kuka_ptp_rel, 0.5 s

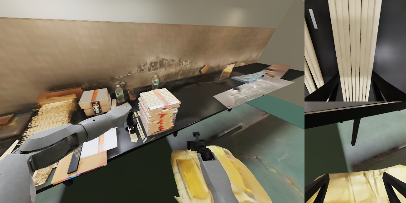R joints 5 -8 1 98 -1 -41 -1, 603 -274 -23, 80 -7 -60, 1 -99 12, 89. L joints 68 38 -90 -65 -25 -35 66, 692 243 12, 0 0 -100, -40 92 0, 51. Torso joints -345. Base. Camera 151 61 703, 81 0 -58, 0 -100 0

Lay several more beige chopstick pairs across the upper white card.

L: PTP_REL {A1 0.72, A2 1.28, A3 0.62, A4 -3.05, A5 2.83, A6 2.25, A7 4.09}
L: GRIP(45.5)
